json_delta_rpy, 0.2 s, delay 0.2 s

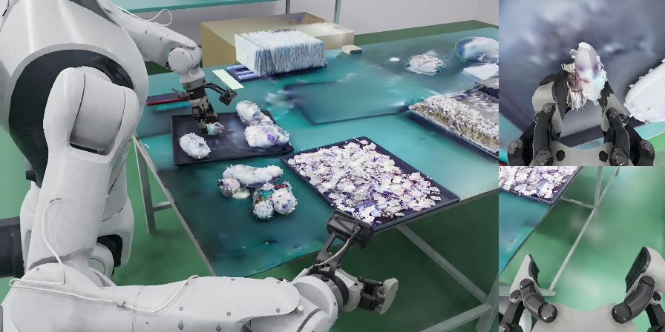R 383 -495 124, 85 39 -34, 42 -91 0, 121. L 378 339 32, 19 -19 -96, -65 -76 2, 38. Camera -28 -928 690, 35 78 -52, 91 -40 0

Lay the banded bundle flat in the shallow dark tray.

{"left": {"position": {"x": 0.0, "y": 0.2, "z": 1.1}, "grip": 0.46}}
